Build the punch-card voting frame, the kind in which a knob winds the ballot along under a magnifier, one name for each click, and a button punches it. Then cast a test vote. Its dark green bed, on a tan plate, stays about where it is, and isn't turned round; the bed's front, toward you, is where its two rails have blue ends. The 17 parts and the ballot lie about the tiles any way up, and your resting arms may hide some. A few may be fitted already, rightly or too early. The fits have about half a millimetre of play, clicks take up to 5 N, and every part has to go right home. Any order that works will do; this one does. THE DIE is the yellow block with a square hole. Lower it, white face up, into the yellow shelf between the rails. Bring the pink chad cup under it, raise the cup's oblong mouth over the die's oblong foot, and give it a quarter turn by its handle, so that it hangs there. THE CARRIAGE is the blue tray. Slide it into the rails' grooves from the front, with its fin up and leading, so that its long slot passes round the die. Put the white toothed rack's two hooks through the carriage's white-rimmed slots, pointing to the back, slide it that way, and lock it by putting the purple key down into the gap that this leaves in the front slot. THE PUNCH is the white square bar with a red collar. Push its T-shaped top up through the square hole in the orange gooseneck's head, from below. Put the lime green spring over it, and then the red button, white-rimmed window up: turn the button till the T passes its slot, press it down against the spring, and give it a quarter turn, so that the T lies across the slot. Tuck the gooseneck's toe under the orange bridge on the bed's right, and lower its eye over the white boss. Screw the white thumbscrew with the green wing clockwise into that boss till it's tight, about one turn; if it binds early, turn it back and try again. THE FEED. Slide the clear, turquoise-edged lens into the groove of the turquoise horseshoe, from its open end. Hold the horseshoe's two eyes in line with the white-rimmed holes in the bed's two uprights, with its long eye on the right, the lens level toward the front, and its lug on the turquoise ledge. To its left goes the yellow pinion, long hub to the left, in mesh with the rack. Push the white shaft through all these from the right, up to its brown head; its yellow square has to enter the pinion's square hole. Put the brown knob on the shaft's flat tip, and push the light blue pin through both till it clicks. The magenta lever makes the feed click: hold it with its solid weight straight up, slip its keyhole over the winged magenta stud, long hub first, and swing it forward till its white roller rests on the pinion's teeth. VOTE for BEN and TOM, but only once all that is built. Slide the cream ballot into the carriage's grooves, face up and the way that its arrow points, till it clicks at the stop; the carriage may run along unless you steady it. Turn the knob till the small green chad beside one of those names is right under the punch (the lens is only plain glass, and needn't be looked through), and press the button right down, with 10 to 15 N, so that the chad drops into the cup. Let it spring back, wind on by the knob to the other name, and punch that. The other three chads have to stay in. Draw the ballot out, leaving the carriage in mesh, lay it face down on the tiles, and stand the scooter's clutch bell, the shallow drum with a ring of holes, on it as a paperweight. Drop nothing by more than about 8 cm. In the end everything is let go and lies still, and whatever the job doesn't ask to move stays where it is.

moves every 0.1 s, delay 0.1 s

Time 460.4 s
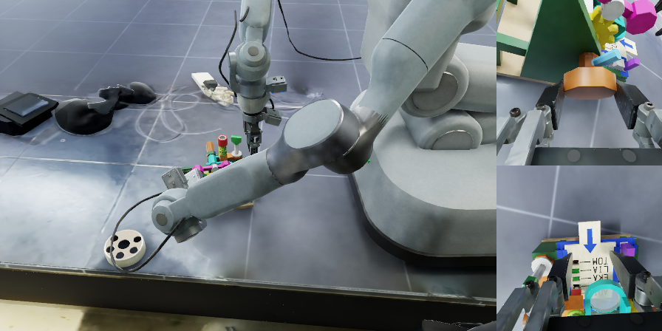C541 R499688480501600499521499402043e505561553 L480690446523561576583446517048e534594378

R507514501
R505512501
R502511500
R501510500
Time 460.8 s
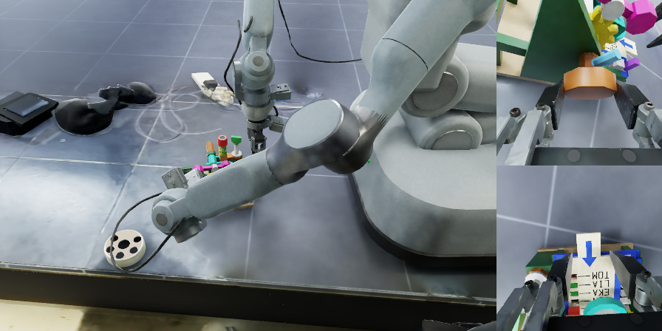C541 R501693480501600499521499402043e505563551 L480690446523561576583446517048e534594378

R501509501
R501508501
R501508501
R501507500
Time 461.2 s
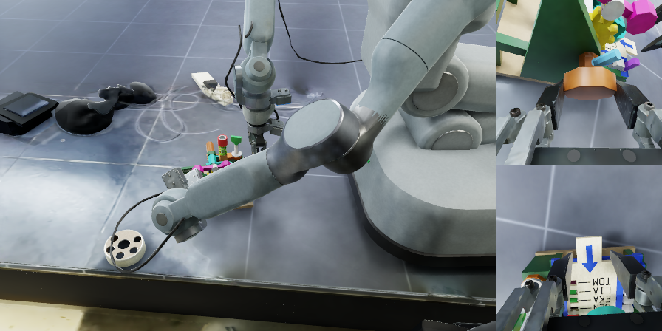C541 R501696480501600499521499402043e506565550 L480690446523561576583446517048e534594378

R500504501
R499502501
hold
hold
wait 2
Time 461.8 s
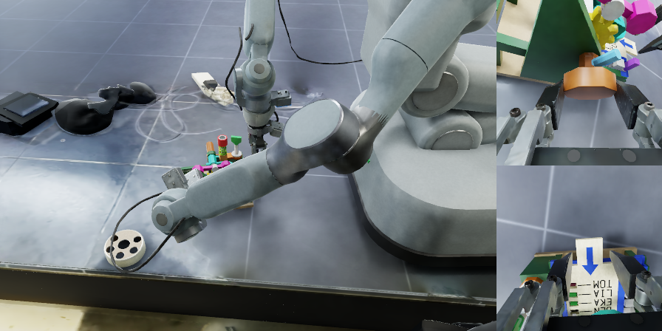C541 R501697480501600499521499402043e506566550 L480690446523561576583446517048e534594378

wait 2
R500505500
R500509500
R501510500
R500508500
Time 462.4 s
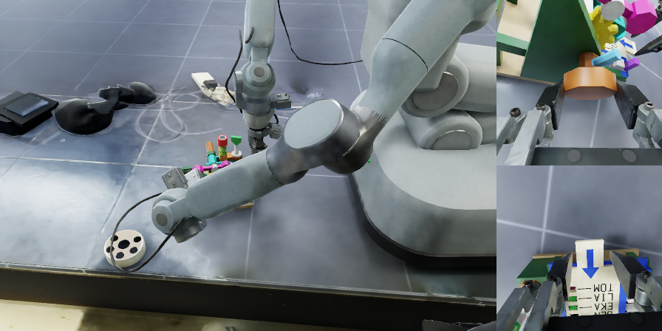C541 R501699480501600499521499402043e506567549 L480690446523561576583446517048e534594378

R500507500
R500507501
R500507501
R500506501
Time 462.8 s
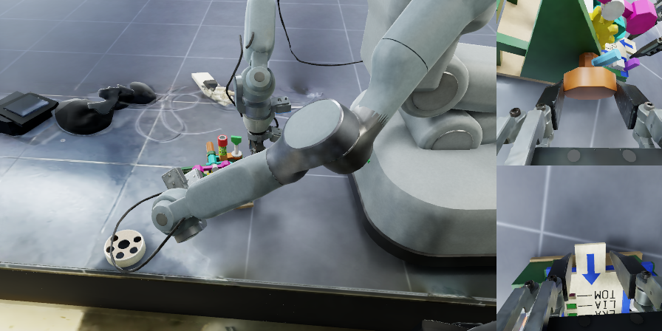C541 R501702480501600499521499402043e506569548 L480690446523561576583446517048e534594378

R500503500501500501494
R500501500501500500494e503505502
R500500499500500500488e503505503
R499500500500501500488
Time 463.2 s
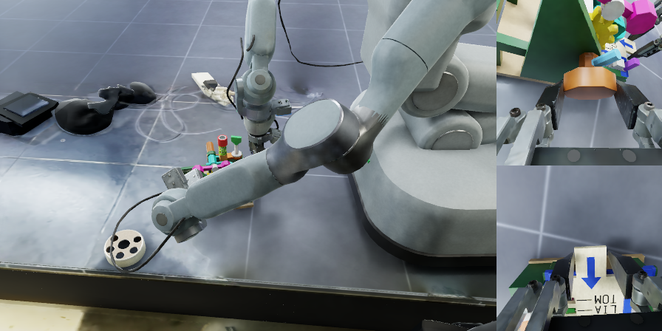C541 R502703480501600500521500402036e507571548 L480690446523561576583446517048e534594378

R499500501500500500488
R499500500500500500488
R499499500500500500494
R499499500500500500494
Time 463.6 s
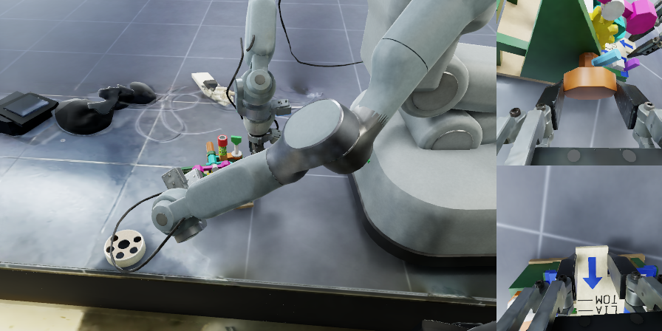C541 R502703480501600500521500402031e507571548 L480690446523561576583446517048e534594378

R499500500500500500494
R499500500500500500504
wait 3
R502500501
R504500501
R506500501
R507500501
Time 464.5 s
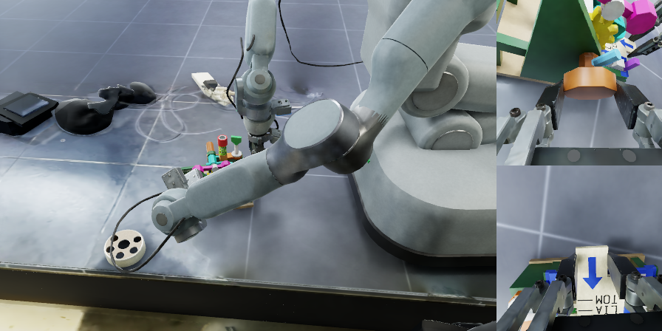C541 R502703480500600500521500402031e507571548 L480690446523561576583446517048e534594378

R507500501
R509500502
R513501502e504505506
R517501503e505505507
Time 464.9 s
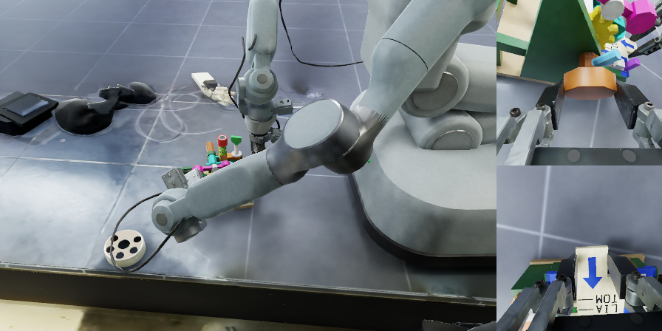C541 R503703480499600500521500402031e508571549 L480690446523561576583446517048e534594378

R520501503
R518501502
R517500502
R516500502
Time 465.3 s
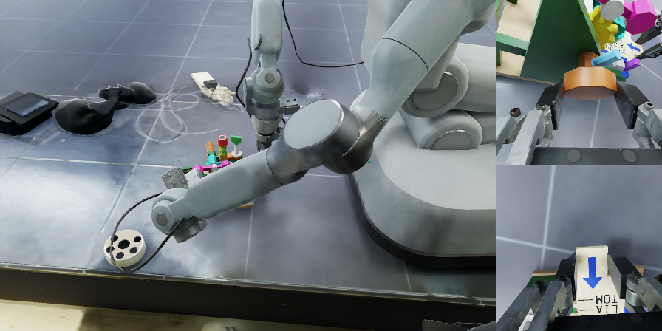C541 R508703481500600500521500402031e509573551 L480690446523561576583446517048e534594378

R516500503
R515501503
R516501502
R515500502
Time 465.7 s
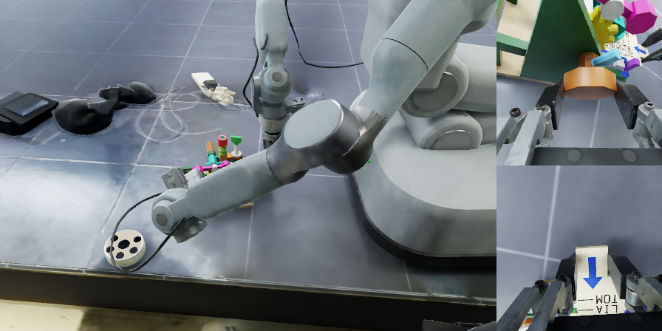C541 R513703482500600500521500402031e510573552 L480690446523561576583446517048e534594378

R515500502
R515501502
R516501502
R516500503
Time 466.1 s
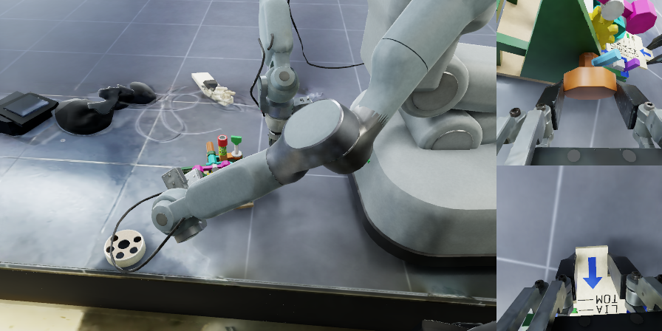C541 R518703483500600500521500402031e510574553 L480690446523561576583446517048e534594378

R516500503
R515500502
R515500502
R515500502
